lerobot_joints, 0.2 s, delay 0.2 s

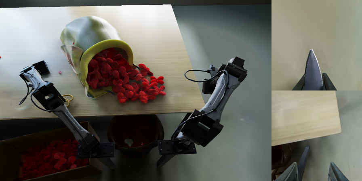R joints -40 77 86 -82 -10 -29, 219 -377 252, 33 -5 -94, -17 -98 -1, 38. L joints 43 151 141 -79 1 -25, 372 574 28, 2 0 -100, 93 -37 1, 17. Camera -189 17 898, 55 -3 -83, -4 -100 0
{"right_j1.pos": -40.0, "right_j2.pos": 76.5, "right_j3.pos": 85.6, "right_j4.pos": -82.1, "right_j5.pos": -9.9, "right_j6.pos": -28.7, "right_grip.pos": 38, "left_j1.pos": 42.7, "left_j2.pos": 151.2, "left_j3.pos": 141.0, "left_j4.pos": -79.0, "left_j5.pos": 0.6, "left_j6.pos": -25.1, "left_grip.pos": 17}

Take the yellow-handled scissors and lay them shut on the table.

{"right_j1.pos": -40.0, "right_j2.pos": 76.5, "right_j3.pos": 85.6, "right_j4.pos": -82.1, "right_j5.pos": -9.9, "right_j6.pos": -28.7, "right_grip.pos": 39, "left_j1.pos": 43.3, "left_j2.pos": 152.8, "left_j3.pos": 140.5, "left_j4.pos": -78.8, "left_j5.pos": 0.6, "left_j6.pos": -25.0, "left_grip.pos": 46}
